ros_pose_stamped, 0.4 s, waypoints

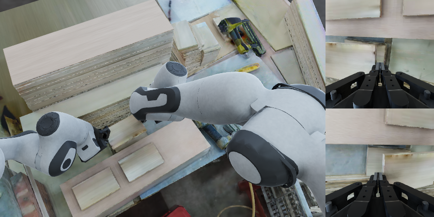R 626 -6 130, 3 36 -93, -32 89 33, 1. L 575 165 129, 14 -30 -94, -26 91 -33, 1. Camera 156 48 1097, 45 -13 -88, -27 -96 0
right_pose: {position: {x: 0.6260, y: -0.0055, z: 0.1302}, orientation: {x: -0.155, y: 0.971, z: 0.176, w: 0.045}}
right_gripper: {position: 0.0012}
left_pose: {position: {x: 0.5749, y: 0.1651, z: 0.1293}, orientation: {x: -0.144, y: 0.975, z: -0.163, w: 0.046}}
left_gripper: {position: 0.0014}

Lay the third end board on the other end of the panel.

right_pose: {position: {x: 0.6150, y: -0.0212, z: 0.1312}, orientation: {x: -0.154, y: 0.971, z: 0.179, w: 0.044}}
right_gripper: {position: 0.0004}
left_pose: {position: {x: 0.5683, y: 0.1368, z: 0.1313}, orientation: {x: -0.143, y: 0.974, z: -0.169, w: 0.048}}
left_gripper: {position: 0.0000}
